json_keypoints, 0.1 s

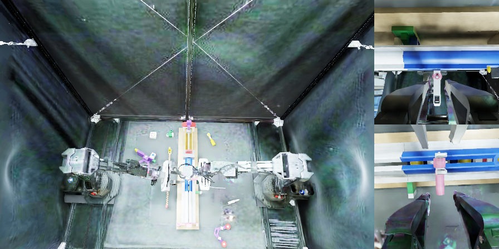R 32 -62 123, -1 28 -96, 100 2 0, 30. L 31 19 111, 0 -85 -52, 100 0 0, 26. Camera -208 17 1216, 45 -1 -89, 2 -100 2
{"right": {"points": [33.1, -95.5, 238.0, 7.1, -62.5, 122.8, 57.4, -61.5, 122.7]}, "left": {"points": [31.1, 121.0, 173.8, 53.5, 18.5, 111.2, 7.8, 18.7, 111.2]}}

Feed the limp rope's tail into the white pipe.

{"right": {"points": [33.8, -100.0, 255.0, 7.8, -65.5, 140.2, 58.6, -64.7, 140.2]}, "left": {"points": [30.1, 135.9, 179.5, 52.8, 33.7, 116.6, 7.6, 33.7, 116.5]}}
